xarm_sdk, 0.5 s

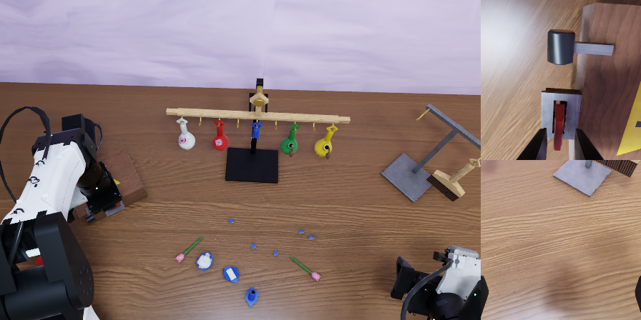R 203 -299 184, 76 -15 -63, -20 -98 0, 96. L 360 349 87, -1 -1 -100, 83 55 -1, 22. Camera 66 59 849, 47 -1 -88, 1 -100 2
right.set_servo_cartesian([202.8, -299.0, 183.7, -179.7, -51.1, -11.7])
right.set_gripper_position(846)
left.set_servo_cartesian([360.1, 348.5, 86.8, -179.2, 0.0, 123.7])
left.set_gripper_position(190)

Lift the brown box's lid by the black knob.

right.set_servo_cartesian([202.8, -298.8, 183.7, -179.6, -51.1, -11.8])
left.set_servo_cartesian([357.7, 348.2, 105.3, -178.9, 0.3, 84.7])
left.set_gripper_position(198)
